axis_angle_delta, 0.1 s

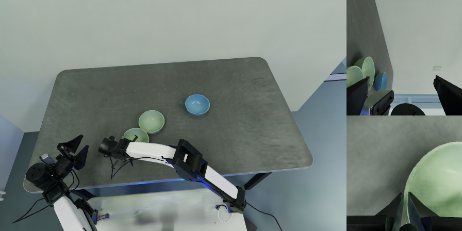R 271 158 46, 45 12 -89, 69 -67 26, 4. L 242 290 221, 87 -48 -8, 6 -6 100, 77. Camera -132 -39 948, 54 -4 -84, -8 -100 -1

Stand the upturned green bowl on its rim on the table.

right position: 0.1 0.0 2.0; rotation: 0.84 0.42 -0.35 0.9; gripper: 0.0
left position: 0.0 0.0 0.0; rotation: -0.88 0.46 0.11 0.1; gripper: 7.6
